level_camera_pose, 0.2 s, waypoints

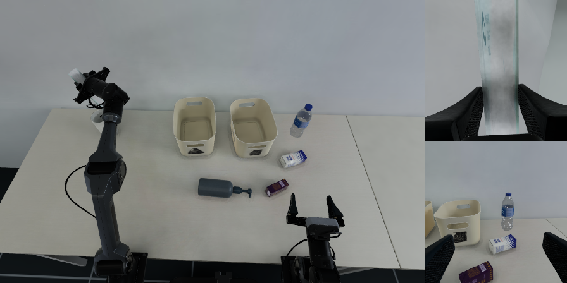R 307 727 264, 8 3 100, 100 -2 -8, 105. L -493 608 682, -79 22 57, -54 20 -82, 39. Camera 952, -1 83 56, 100 1 0
R577682316508503600600498492105 L377652421421522557446520418039

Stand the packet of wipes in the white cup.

R577682316508502600600498492105 L375651420419517556443502418000
